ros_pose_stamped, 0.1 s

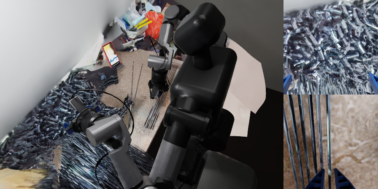R 225 -120 18, 0 1 -100, 100 8 0, 13. L 440 322 250, 80 -21 -57, -26 -97 -1, 102. Camera -35 625 1031, 27 -55 -79, -89 -45 0
right_pose: {position: {x: 0.2250, y: -0.1204, z: 0.0176}, orientation: {x: -0.678, y: -0.735, z: -0.003, w: 0.002}}
right_gripper: {position: 0.0132}
left_pose: {position: {x: 0.4400, y: 0.3221, z: 0.2503}, orientation: {x: 0.877, y: -0.118, z: 0.463, w: 0.056}}
left_gripper: {position: 0.1022}

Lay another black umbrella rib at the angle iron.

right_pose: {position: {x: 0.2242, y: -0.1198, z: 0.0168}, orientation: {x: -0.676, y: -0.737, z: -0.003, w: 0.003}}
right_gripper: {position: 0.0186}
